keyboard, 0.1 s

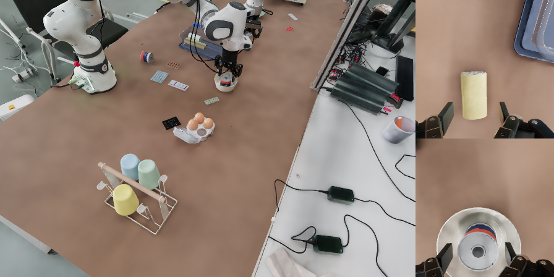R 129 792 959, 0 100 0, 83 0 -55, 74. L 273 804 1319, 0 100 2, -96 -1 27, 65. Camera 848, 3 81 59, 100 -4 0

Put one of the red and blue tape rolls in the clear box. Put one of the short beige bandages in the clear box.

L> f2
